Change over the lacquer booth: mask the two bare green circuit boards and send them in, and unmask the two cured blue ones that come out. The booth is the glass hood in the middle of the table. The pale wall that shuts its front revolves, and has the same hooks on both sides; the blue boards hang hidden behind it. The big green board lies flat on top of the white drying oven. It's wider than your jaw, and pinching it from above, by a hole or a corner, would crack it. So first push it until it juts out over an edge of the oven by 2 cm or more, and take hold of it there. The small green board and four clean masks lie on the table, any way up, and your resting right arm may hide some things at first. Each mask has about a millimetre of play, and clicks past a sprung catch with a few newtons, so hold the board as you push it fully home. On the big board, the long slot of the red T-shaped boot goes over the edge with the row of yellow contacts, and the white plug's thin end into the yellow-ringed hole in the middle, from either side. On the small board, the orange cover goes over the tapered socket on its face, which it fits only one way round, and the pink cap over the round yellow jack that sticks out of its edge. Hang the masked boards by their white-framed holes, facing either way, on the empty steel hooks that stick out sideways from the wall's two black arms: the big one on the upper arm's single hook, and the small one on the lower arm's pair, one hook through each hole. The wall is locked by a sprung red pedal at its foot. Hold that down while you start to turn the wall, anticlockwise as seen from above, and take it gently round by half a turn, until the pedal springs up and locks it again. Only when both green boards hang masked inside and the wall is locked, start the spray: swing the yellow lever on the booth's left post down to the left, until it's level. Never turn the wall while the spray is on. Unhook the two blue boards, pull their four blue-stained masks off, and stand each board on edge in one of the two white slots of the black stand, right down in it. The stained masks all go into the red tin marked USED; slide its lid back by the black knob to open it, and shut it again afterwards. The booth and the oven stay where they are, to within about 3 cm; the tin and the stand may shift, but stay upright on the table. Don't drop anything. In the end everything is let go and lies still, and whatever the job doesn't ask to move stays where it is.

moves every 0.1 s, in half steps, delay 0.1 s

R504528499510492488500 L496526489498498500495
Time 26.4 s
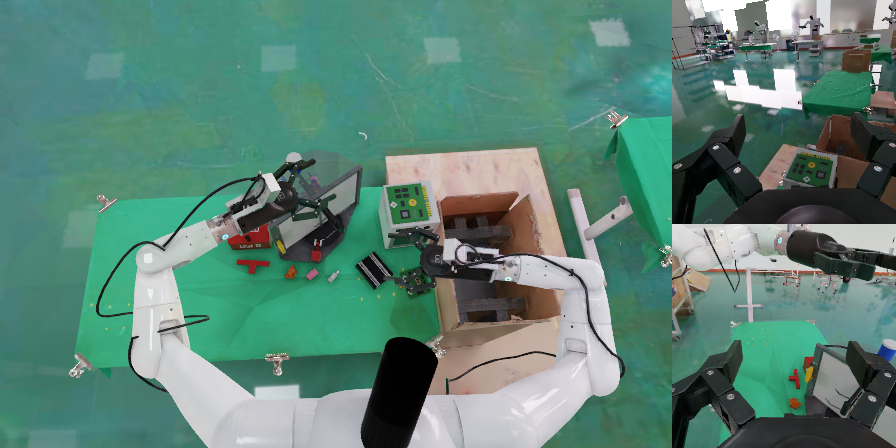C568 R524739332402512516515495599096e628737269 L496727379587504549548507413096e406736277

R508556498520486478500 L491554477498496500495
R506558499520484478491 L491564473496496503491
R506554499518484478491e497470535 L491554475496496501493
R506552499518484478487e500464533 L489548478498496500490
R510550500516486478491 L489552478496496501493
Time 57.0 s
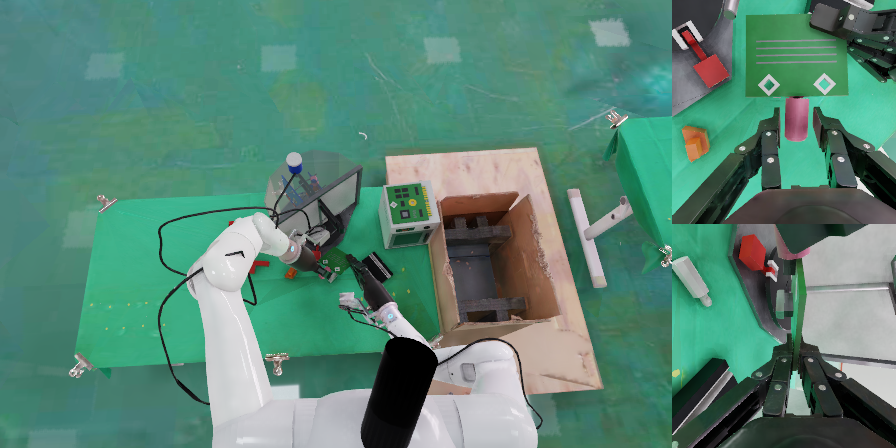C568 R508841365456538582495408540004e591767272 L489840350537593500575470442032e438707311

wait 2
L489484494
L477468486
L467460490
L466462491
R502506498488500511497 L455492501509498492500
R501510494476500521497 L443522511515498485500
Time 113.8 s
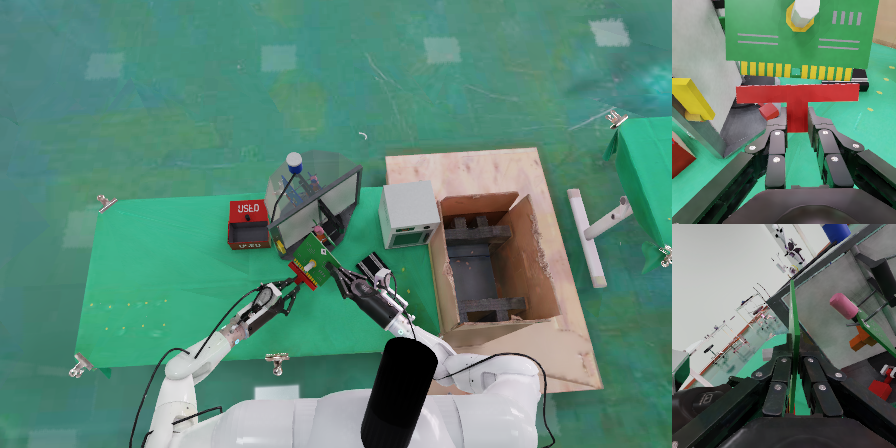C568 R492802347427498568553562558004e602766263 L470827342561544565570507429020e411756228

L508494500
L503496504502502502490
L499496506
L500494508505506503490
L502492508505508507490
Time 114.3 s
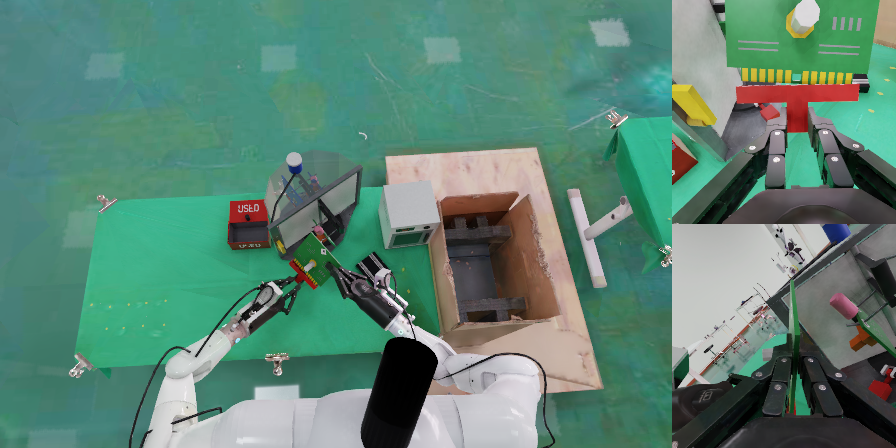C568 R492802347427498568553562558004e602766263 L471825343562544565568510428020e410755229

L503492505505506505490
L505490505505504503490
L509490506
L512486508
L507490505
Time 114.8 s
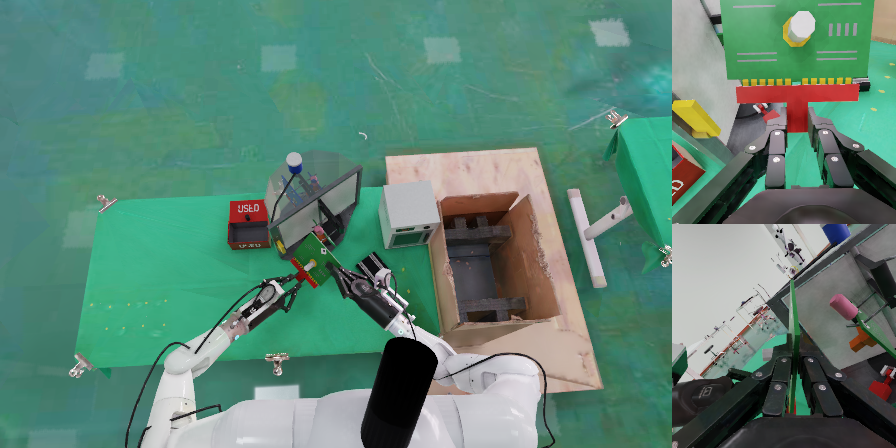C568 R492802348427498568553562558004e602766263 L472824344563544564566514426020e410755230

L502496502
hold
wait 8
L502498500500500500514
L502498500500500500512
L502500500500500500510
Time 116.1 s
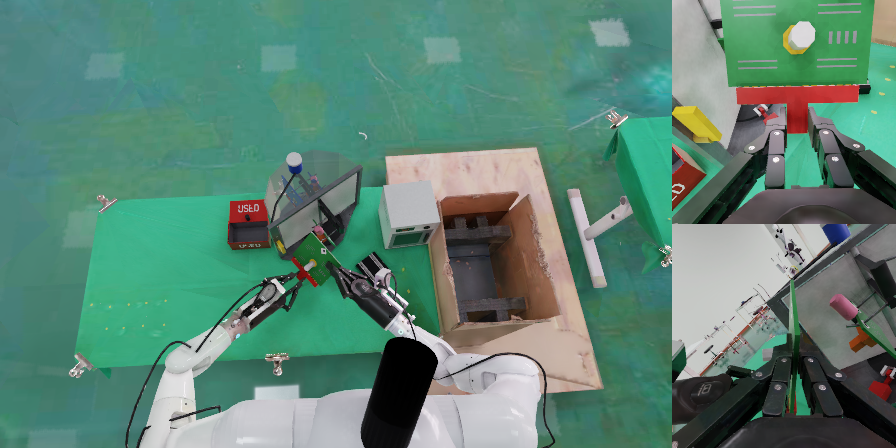C568 R492802348427499568553562558004e602766263 L473822345563544564566514426029e409755230

L498504498
L498504498
hold
hold
hold
hold
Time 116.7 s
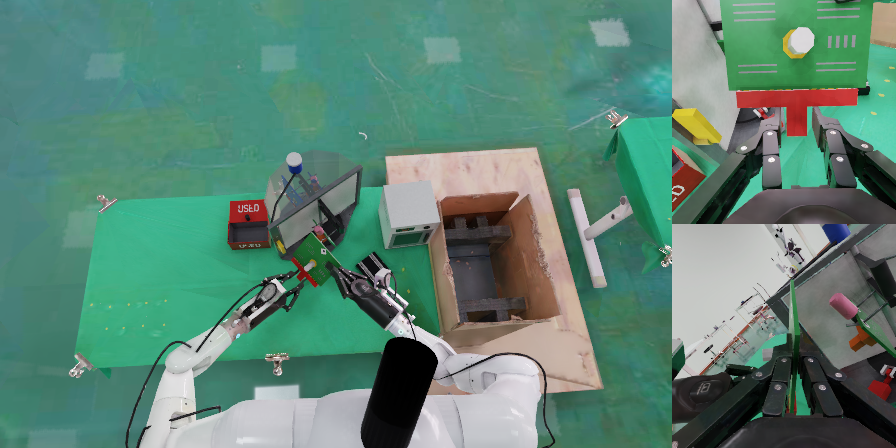C568 R492802348427499568553562558004e602766263 L472822344563544564566514426030e409754230

L485502487
L470502473
L461500467
L461498469
R526486509503502495497 L477522496511504504500
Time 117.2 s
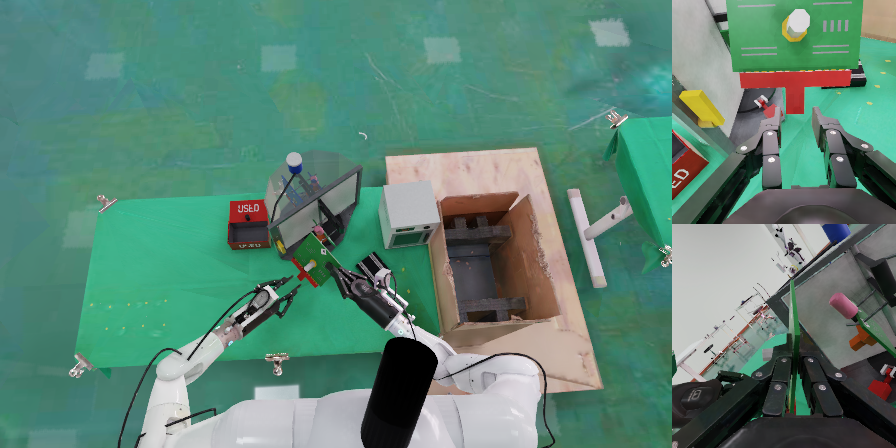C568 R492802347427499568553562558004e604765263 L466823338563544564566514426030e410755229

R550474517509504492497 L491546524522506506500
R572476523510506488497 L503546536523502504492
R574482516509506486497 L507540533522500506492
R576492512509506484497 L509540533522498510492
R577502509509506482497 L509544535523498514500
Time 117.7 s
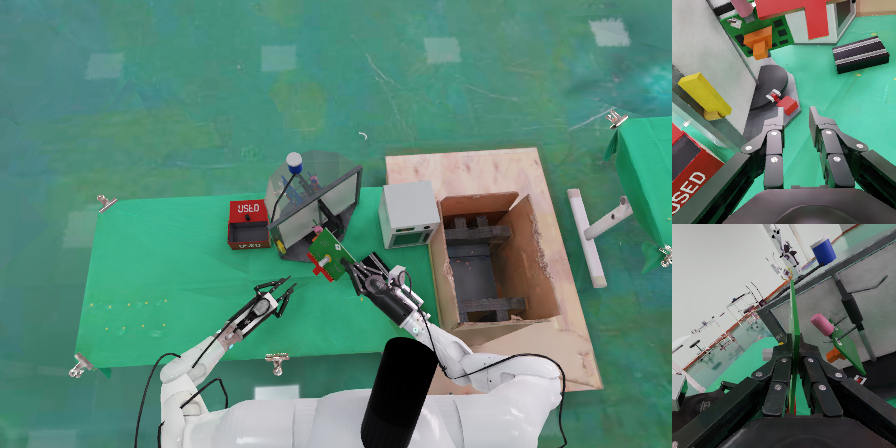C568 R507797350429500570561551561004e613759261 L464835345561536571561536429023e420764238

R575508508508506480497 L511540533522494516492
R575510508508506478497 L512532530520492517493
R571514519508506478497 L514532528518490521493
R569518529509508476497 L512532530517490523500
R552516549511508475497 L514526528513490524494
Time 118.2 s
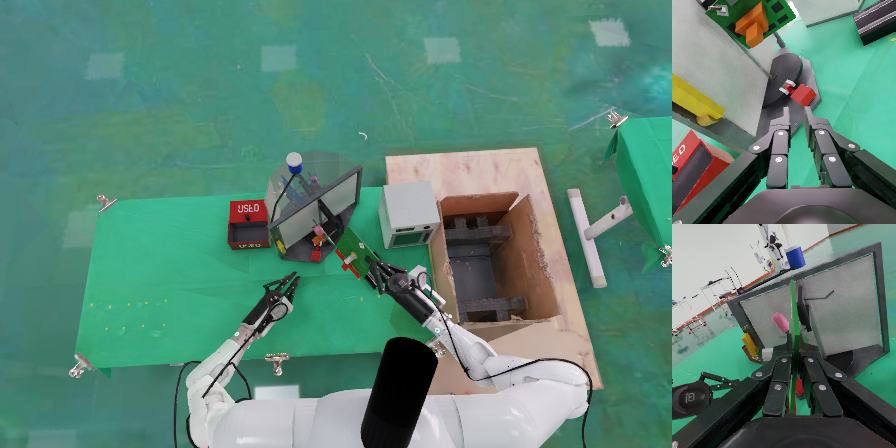C568 R524801353434508574572533561004e621752259 L467845353549533580555560442013e432770241

R536514560510508478497 L513524526511488522495
R520512569512506479497 L517518525507490527495
R506510572511506482497 L519516525502490528500
R494508573511506484497 L518506527498494531500
R488506572511504486497 L521504524494496532500e501496463
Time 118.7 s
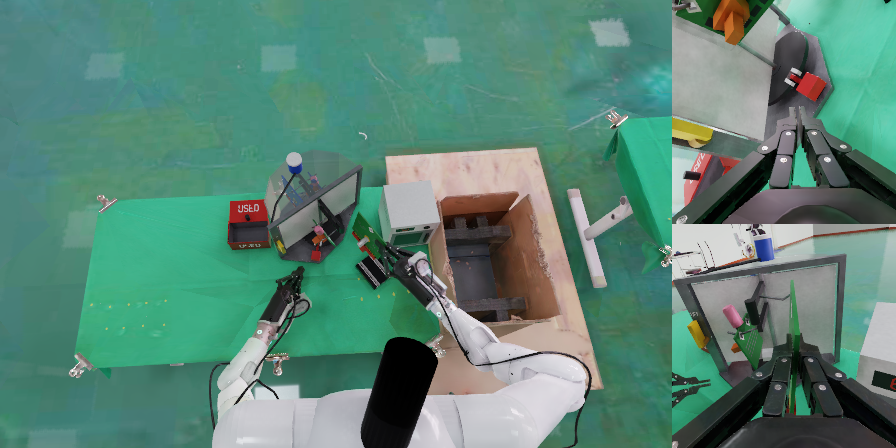C568 R529805369440513579580512559004e619753263 L471850359533540585543574448003e441773234

R478506565509502486497 L518498527492500534496e456486486
R471502561507502486497 L515500526490502533500
R471500549506502491497 L509496527497506537500
R473500540507500493497 L505496526500506539500e424470590
R476502531505500493497 L503502518500504533500e471486569
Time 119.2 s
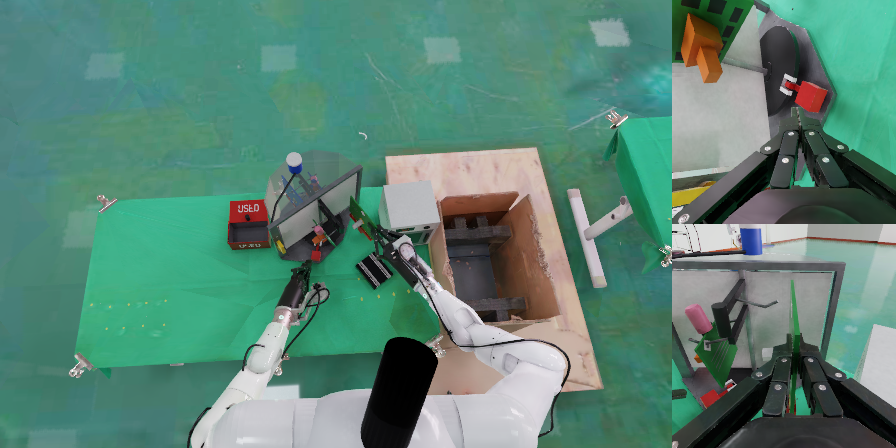C568 R523807382443515580581498558004e611757269 L476850366521552582518581444000e431770238

R479498527505500493497 L507504513500500522500
R482498522 L511500512502502518500
R488498521502500498497 L516496511501502514500
R489498516504500497497 L510498510501502516500
R489498514503500495497 L514498511501502516500
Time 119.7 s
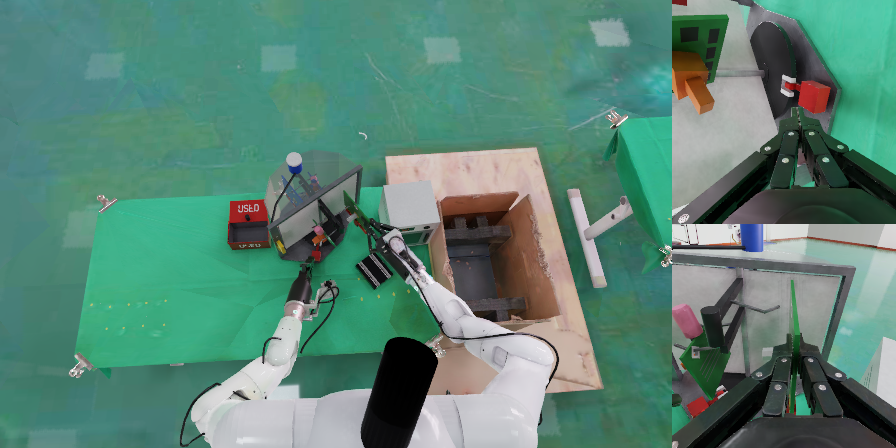C568 R519808387443515581581493558004e607758273 L478851368513556582503583444000e431770248

R486498513 L514496511501500516500
R489494514502500500497 L514496511501500514500
R493498514 L511496506501502506500
R490498512502500498497 L505498503
R491496508 Le496496511
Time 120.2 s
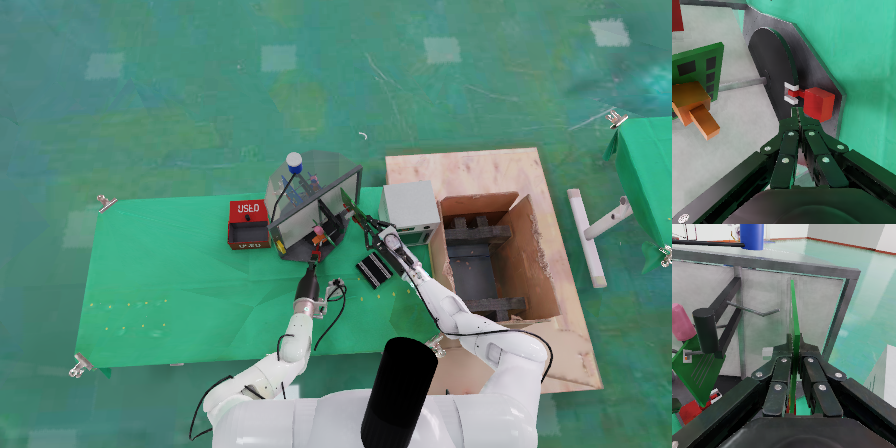C568 R517809390443516581580490559004e604759274 L480851370509556582495583444000e435771251

R497494505 Le496496513
R499494504 L497496505
R501496504 L497496505
R501496504
R501494504
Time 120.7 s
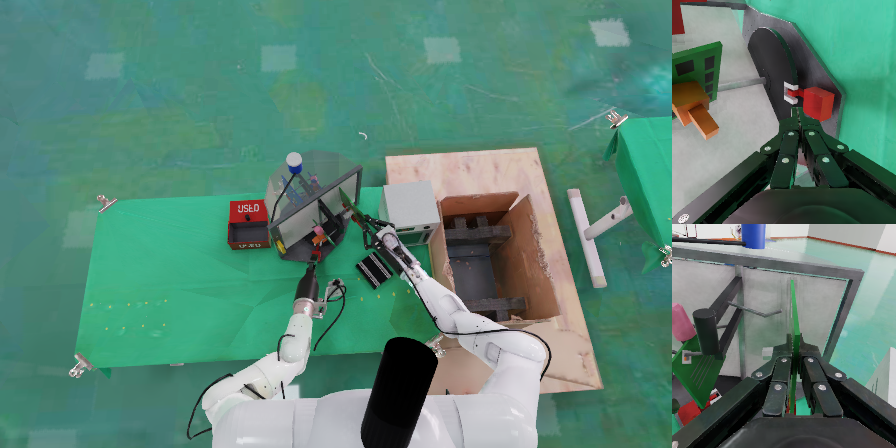C568 R517809390443516581580490558004e604759275 L480851370509556582494583444000e434770252

R498496502
hold
hold
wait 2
R493504495
R486506491
